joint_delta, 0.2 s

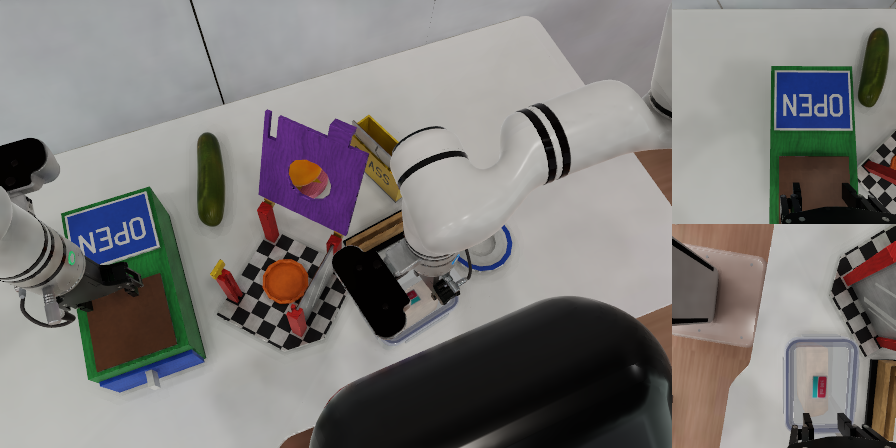R joints 68 93 -147 -97 -111 -89 165, 256 -138 106, 2 -16 -99, 98 19 -1, 34. L joints -52 -70 127 87 104 82 -226, 368 246 164, 11 0 -99, -3 -100 0, 51. Camera 99 56 767, 38 -15 -91, -36 -93 0

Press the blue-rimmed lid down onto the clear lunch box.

R444479523472492568474499 L500500500500500500500501
